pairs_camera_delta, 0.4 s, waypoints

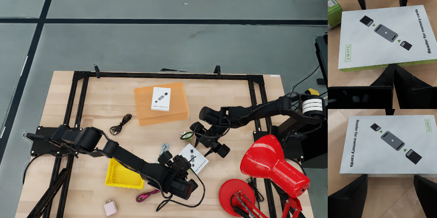R 162 180 1011, -47 74 48, -71 -64 29, 49. L 88 249 976, 52 -8 85, 64 69 -33, 0. Camera 1031, 1 -43 -90

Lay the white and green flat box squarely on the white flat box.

R: position x=-2 y=-1 z=-6 rotation rx=-0.5 ry=-0.5 rz=+0.6 grip=+1 | L: position x=+1 y=-8 z=-2 rotation rx=+0.4 ry=+0.6 rz=-0.2
